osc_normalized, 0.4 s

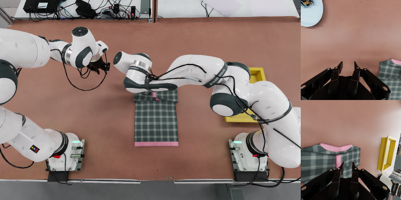R 348 -4 94, -1 -53 -85, 3 -85 53, 31. L 438 337 119, 0 -1 -100, 1 -100 1, 44. Camera -101 26 1038, 36 1 -93, 0 -100 -1

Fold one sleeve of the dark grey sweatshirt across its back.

[0.000, -0.001, -0.003, 0.006, -0.003, 0.002, 0.30, 0.004, 0.000, 0.003, 0.000, 0.000, 0.000, 0.01]
